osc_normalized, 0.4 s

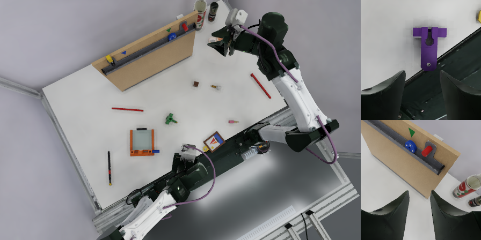R 428 -227 346, 78 58 -23, 61 -78 14, 32. L 70 85 58, 41 -30 -86, -63 -78 -3, 54. Camera 166 55 958, 10 -6 -99, -49 -87 1

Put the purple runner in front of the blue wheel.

[0.000, 0.000, 0.000, 0.000, 0.000, 0.000, 0.25, 0.004, 0.002, -0.004, 0.005, -0.002, -0.001, -0.26]
